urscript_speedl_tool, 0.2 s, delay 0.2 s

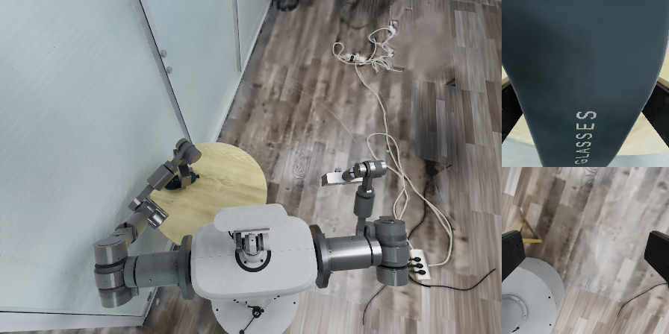R 379 1268 587, -5 96 28, 100 3 8, 94. L -378 1331 635, -22 97 -8, 36 0 -93, 72. Camera 1362, -1 88 47, 100 2 0

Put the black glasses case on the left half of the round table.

speedl(in_tool([0.000, 0.000, 0.000, 0.00, 0.00, 0.00]), a=5) # right
rq_move(1) # right
speedl(in_tool([0.000, 0.000, 0.000, 0.00, 0.00, 0.00]), a=5) # left
rq_move(0) # left
